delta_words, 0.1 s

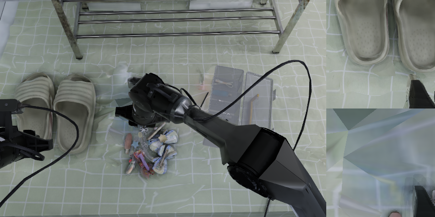R -58 741 327, -10 99 8, 99 10 -8, 18. L -288 593 226, -1 86 50, 100 -1 2, 20. Camera 761, 0 89 45, 100 0 0

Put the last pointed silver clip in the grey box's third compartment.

R right 4 down 1 tipnear 1 tipright 1 open 1 L tipaway 0 close 1
